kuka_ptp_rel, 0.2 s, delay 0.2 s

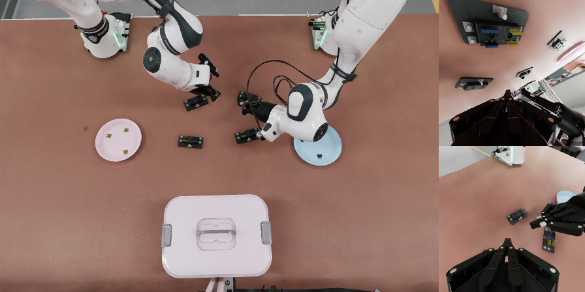R joints 21 22 33 -129 46 158 -117, 307 -9 101, -20 49 -85, 82 56 13, 3. L joints -15 34 -17 -117 -58 117 -5, 343 85 88, -56 -66 -49, 48 -75 46, 0. Camera 869 28 1034, -35 -3 -94, -1 100 -2

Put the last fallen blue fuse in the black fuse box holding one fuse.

R: PTP_REL {A1 0.02, A2 0.10, A3 -0.80, A4 -1.29, A5 -0.38, A6 0.00, A7 1.82}
R: GRIP(0.1)
L: PTP_REL {A1 -0.56, A2 -0.38, A3 -1.17, A4 -1.01, A5 -1.96, A6 3.19, A7 5.51}
L: GRIP(0.0)
